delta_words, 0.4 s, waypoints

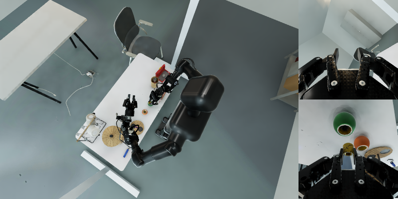R 8 1187 336, -53 81 -25, 38 -4 -92, 25. L -141 919 316, 10 -20 98, 62 78 10, 48. Camera 1297, 0 95 30, 100 0 0

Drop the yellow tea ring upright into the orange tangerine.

R left 47 up 7 near 73 tipaway 2 ccw 5 tipleft 1 close 6 L tipaway 0 open 1
